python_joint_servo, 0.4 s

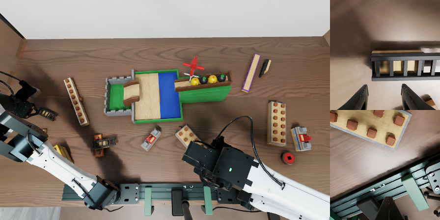R joints 63 67 53 -76 0 90, 81 -98 145, 0 0 -100, -48 -88 0, 0. L joints 50 148 136 -75 7 77, 335 629 56, 12 -5 -99, -43 -90 -1, 33. Camera 60 37 806, 34 2 -94, 0 -100 -2
right.servo_j([1.094, 1.176, 0.929, -1.323, -0.003, 1.579])
right.gripper.move(0.000)
left.servo_j([0.867, 2.586, 2.370, -1.311, 0.118, 1.338])
left.gripper.move(0.033)

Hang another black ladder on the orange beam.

left.servo_j([0.863, 2.594, 2.320, -1.253, 0.156, 1.323])
left.gripper.move(0.032)
